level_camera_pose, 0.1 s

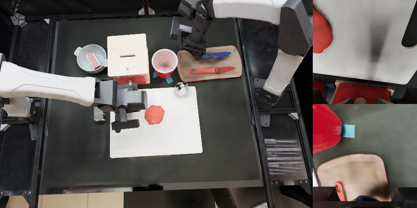R 168 700 384, -18 97 -19, 14 22 97, 29. L -116 677 240, 11 93 34, -99 14 -8, 48. Camera 735, -1 97 24, 100 1 0
R542675346482597481514522597029 L471669310511593534401514492048

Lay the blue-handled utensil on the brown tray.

R542676347480596482514521597000 L472669311513593536402517492049
